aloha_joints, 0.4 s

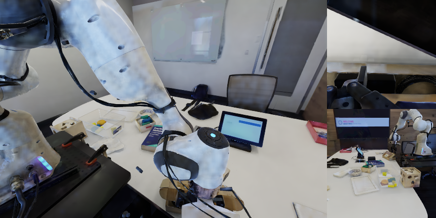R joints -70 50 0 -105 2 155 -95, 210 -579 97, 0 1 -100, -36 93 0, 88. Camera -49 -613 633, 76 47 -46, 51 -86 -2
[-1.226, 0.864, 0.002, -1.839, 0.032, 2.701, -1.654, 1.00]

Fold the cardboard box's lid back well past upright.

[-1.207, 0.956, 0.001, -1.795, 0.034, 2.758, -1.630, 1.00]
